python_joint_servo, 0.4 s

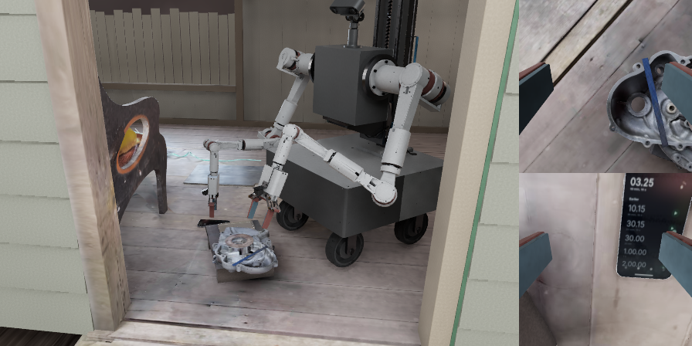R joints 112 -79 -90 -74 11 93 30, 502 -378 85, 6 0 -100, -54 -84 -3, 77. L joints -117 -77 143 -110 -9 103 -59, 621 241 329, 41 3 -91, 8 -100 0, 77. Torso joints 21. Base. Camera 1294 1423 1000, -47 -81 -34, -87 50 0
right.servo_j([1.959, -1.377, -1.577, -1.293, 0.189, 1.627, 0.526])
right.gripper.move(0.077)
left.servo_j([-2.039, -1.349, 2.489, -1.923, -0.160, 1.798, -1.031])
left.gripper.move(0.077)
torso.move(0.021)
base.move(0.000, 0.000, 0.000)

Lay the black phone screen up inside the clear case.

right.servo_j([1.904, -1.384, -1.444, -1.209, 0.143, 1.564, 0.449])
right.gripper.move(0.078)
left.gripper.move(0.078)
